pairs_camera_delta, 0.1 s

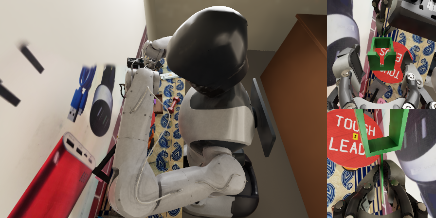R -152 -84 865, -39 92 0, -90 -38 -23, 5. L -127 -90 760, -25 -2 97, 97 3 25, 65. Camera 1055, 0 -57 -82

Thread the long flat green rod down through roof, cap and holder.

R: position x=+0 y=+0 z=+0 grip=-5 | L: position x=-1 y=+0 z=+3 rotation rx=+0.1 ry=+0.0 rz=-0.2 grip=+1
